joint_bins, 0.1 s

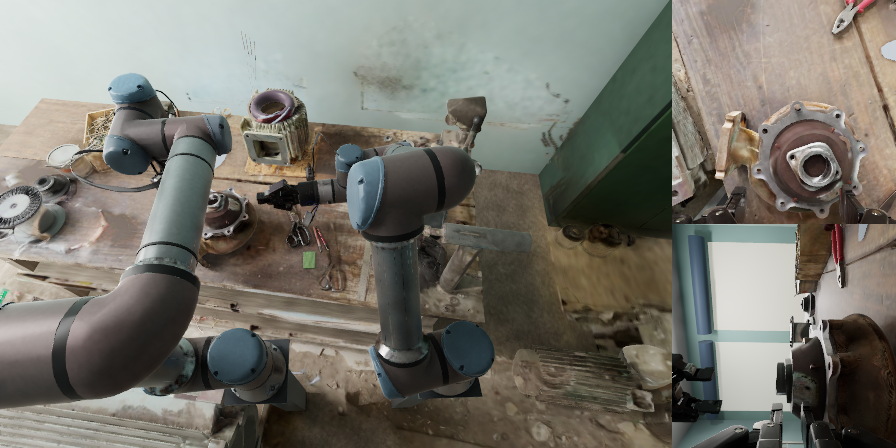R joints 102 -56 99 -39 7 87, 462 250 147, -8 100 -1, 1 -1 -100, 17. L joints 94 -97 105 -98 -90 124, 422 413 266, -1 0 -100, 87 -50 -1, 75. Camera -160 26 1009, 52 0 -85, -3 -100 -2

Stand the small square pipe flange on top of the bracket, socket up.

128 128 128 128 128 128 50 128 128 128 128 128 128 219
